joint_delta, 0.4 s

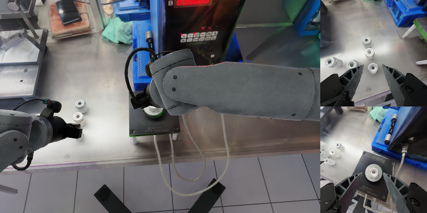R joints 13 -57 -9 -111 154 27 -66, 436 8 169, 43 17 -89, 37 -93 0, 49. L joints 141 8 -125 -125 -115 38 33, 400 257 79, 47 -13 -87, -25 -97 1, 46. Camera 102 7 715, 49 -3 -87, -5 -100 0

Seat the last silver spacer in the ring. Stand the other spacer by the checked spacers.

R512500508504507504496501 L500500500500500500500501
